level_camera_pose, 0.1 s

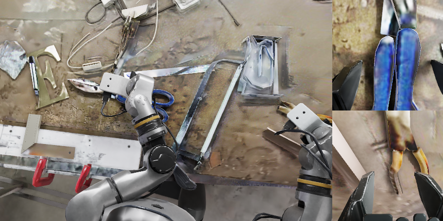R 400 736 80, 28 93 23, 70 -37 61, 47. L -118 789 193, -35 93 8, 25 1 97, 77. Camera 802, 0 98 18, 100 0 0
R600684270528593523570463561047 L471697298465593508525501597077

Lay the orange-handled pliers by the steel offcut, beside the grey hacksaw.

R602683269530592524571462559048 L471697298465593508525501597078
